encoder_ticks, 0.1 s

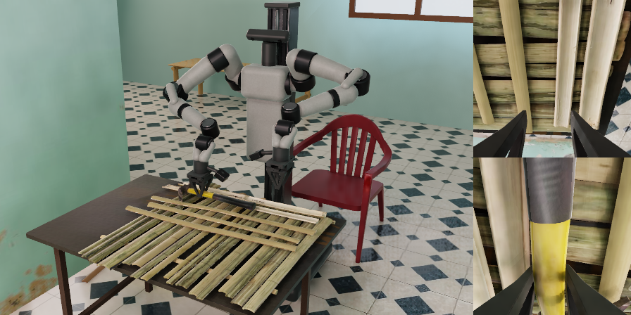R joints -49 34 -72 -109 -17 64 -65, 401 -81 52, -1 -1 -100, 100 0 -1, 26. L joints -53 70 -59 -123 -8 41 -71, 407 234 152, 0 0 -100, -100 2 0, 39. Camera 1899 820 831, -84 -42 -34, -45 89 0
1489,2439,1232,805,1856,2773,1305,26,1447,2850,1373,648,1955,2513,1240,39

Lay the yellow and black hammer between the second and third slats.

1505,2423,1245,818,1860,2782,1312,0,1447,2850,1373,648,1955,2513,1240,40
